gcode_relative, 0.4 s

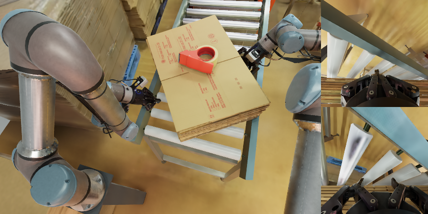R 732 -88 810, -32 57 -76, -85 -52 -3, 87. L 477 257 814, 37 -57 -73, 85 53 2, 0. Camera 70 -5 1616, 41 26 -87, 29 -95 -15

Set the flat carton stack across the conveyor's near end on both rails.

T1 G91 G1 X-2.8 Y5.0 Z-6.8
T2 G91 G1 X4.0 Y-7.3 Z-8.6
